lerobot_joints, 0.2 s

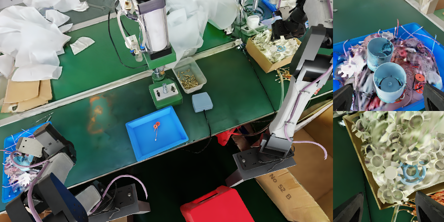R joints -31 121 114 -67 -6 -21, 413 -538 165, 29 -5 -95, -17 -99 0, 53. L joints 22 69 20 11 -44 -28, 223 523 120, 28 85 -45, 95 -31 0, 71. Camera -110 30 809, 46 -3 -89, -26 -96 -10
{"right_j1.pos": -31.2, "right_j2.pos": 120.7, "right_j3.pos": 113.7, "right_j4.pos": -67.0, "right_j5.pos": -6.4, "right_j6.pos": -20.6, "right_grip.pos": 59, "left_j1.pos": 21.6, "left_j2.pos": 69.1, "left_j3.pos": 20.3, "left_j4.pos": 10.7, "left_j5.pos": -43.5, "left_j6.pos": -28.0, "left_grip.pos": 79}

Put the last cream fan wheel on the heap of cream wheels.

{"right_j1.pos": -31.2, "right_j2.pos": 121.2, "right_j3.pos": 113.5, "right_j4.pos": -67.0, "right_j5.pos": -6.4, "right_j6.pos": -20.8, "right_grip.pos": 59, "left_j1.pos": 21.6, "left_j2.pos": 69.1, "left_j3.pos": 20.3, "left_j4.pos": 10.7, "left_j5.pos": -43.5, "left_j6.pos": -28.0, "left_grip.pos": 80}
